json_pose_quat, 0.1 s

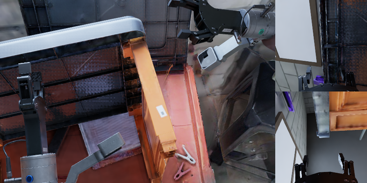R 501 -99 420, 8 94 33, -100 8 2, 70. L 453 189 413, 94 -12 32, 32 -4 -95, 66. Camera 131 88 914, 44 -12 -89, -26 -96 0
{"right": {"position": [0.501, -0.099, 0.420], "rotation": [0.597, -0.387, 0.428, 0.558], "gripper": 0.070}, "left": {"position": [0.453, 0.189, 0.413], "rotation": [0.536, -0.384, 0.439, -0.610], "gripper": 0.066}}

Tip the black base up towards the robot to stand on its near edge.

{"right": {"rotation": [0.597, -0.386, 0.428, 0.557]}, "left": {"position": [0.453, 0.188, 0.408], "rotation": [0.531, -0.389, 0.443, -0.609]}}
